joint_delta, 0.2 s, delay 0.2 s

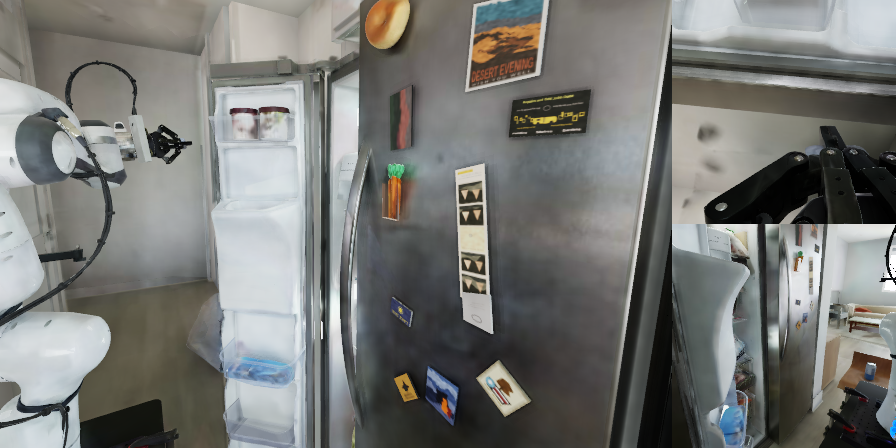R joints 65 -12 9 -108 -98 117 3, 347 524 1506, 97 20 11, 13 -6 -99, 0. Camera 187 -719 1416, 51 84 -16, 85 -52 1

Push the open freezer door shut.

R496662511648423401538500
